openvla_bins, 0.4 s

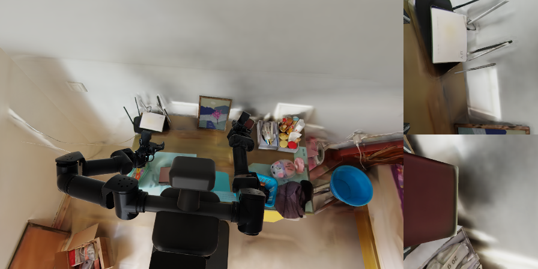R 276 -58 1525, 42 -23 88, 81 53 -25, 98. L -279 32 1374, 18 -45 88, 97 24 -8, 107. Camera 1446, 2 -46 -89

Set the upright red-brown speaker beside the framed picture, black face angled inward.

128 128 128 128 128 128 180 128 128 128 128 128 128 255
